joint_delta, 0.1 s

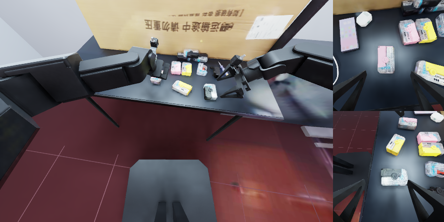R joints -68 56 82 -82 -62 56 27, 543 -220 77, 6 67 -74, 99 -10 -1, 99. L joints 65 -27 -82 101 67 56 -55, 634 77 77, 56 -16 -81, -27 -96 0, 99. Torso joints 120. Base. Camera 218 26 426, 50 -1 -87, 0 -100 1

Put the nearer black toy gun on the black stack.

B510499502
